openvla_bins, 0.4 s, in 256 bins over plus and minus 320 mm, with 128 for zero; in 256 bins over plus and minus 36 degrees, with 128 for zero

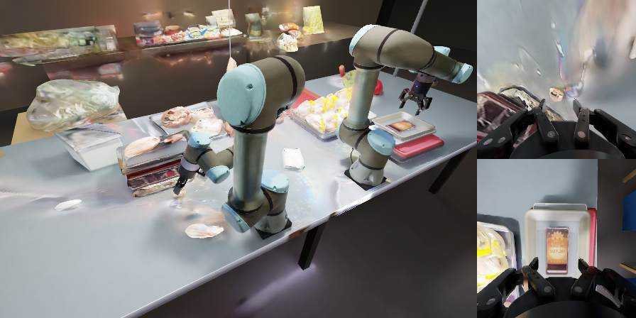R 927 -258 1277, -1 78 62, 41 57 -71, 88. L -262 128 1047, -41 64 65, -24 61 -75, 65. Camera 813, 0 -78 -63

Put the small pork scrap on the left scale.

128 128 128 128 128 128 255 126 131 133 128 138 136 189
